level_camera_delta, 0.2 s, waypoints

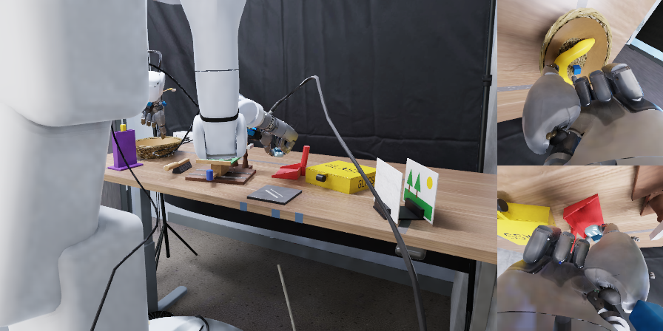R 100 254 1247, -3 90 43, -98 6 -19, 27, tips -45 -149 234, -45 -187 236, -20 -146 137, 1 -147 132, 19 -153 122. L -365 243 1546, -2 100 3, -48 -4 88, 42, tips -37 144 234, -36 195 235, -8 146 136, 12 148 131, 31 154 121. Camera 336, 0 23 97, 100 -1 0

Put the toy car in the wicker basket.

R454462472507485498473t500500500i500500500 L507475462500512497503t500500500i500499500m500500500
